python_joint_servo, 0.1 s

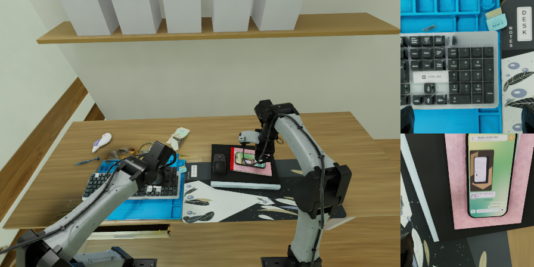R joints 11 115 117 -87 0 -68, 390 -228 181, 9 1 -100, 98 -20 9, 97. L joints -29 79 68 -58 -12 -27, 286 176 166, 42 0 -91, -1 -100 -1, 83. Camera -51 12 806, 66 1 -75, -1 -100 -2
right.servo_j([0.186, 2.006, 2.041, -1.515, -0.002, -1.191])
right.gripper.move(0.097)
left.servo_j([-0.510, 1.376, 1.194, -1.008, -0.205, -0.465])
left.gripper.move(0.083)

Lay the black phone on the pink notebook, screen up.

right.servo_j([0.185, 1.983, 2.042, -1.508, 0.001, -1.192])
right.gripper.move(0.098)
left.gripper.move(0.084)
